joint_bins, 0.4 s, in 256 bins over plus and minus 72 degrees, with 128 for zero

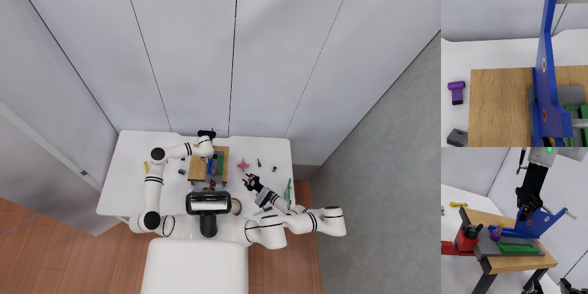R joints 17 53 9 106 -111 -41 -46, 323 -168 219, 66 67 -35, 73 -46 50, 28. L joints -93 -87 -33 -64 -84 73 117, 435 42 213, 27 -1 -96, -3 -100 0, 8. Camera -178 -48 1465, 48 2 -88, 6 -100 0

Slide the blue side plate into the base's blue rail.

128 128 128 128 128 128 128 128 128 130 128 121 129 129 122 0
